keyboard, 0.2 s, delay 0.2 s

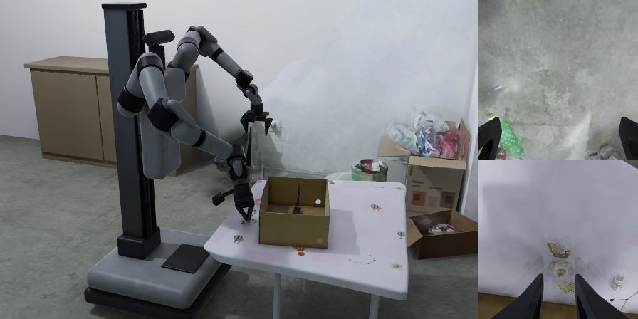R 28 804 1608, 18 98 1, -8 1 100, 24. L 78 658 2168, 0 100 0, -95 0 32, 89. Camera 830, 0 34 94, 100 0 0

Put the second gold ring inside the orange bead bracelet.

R> f1 L> x1
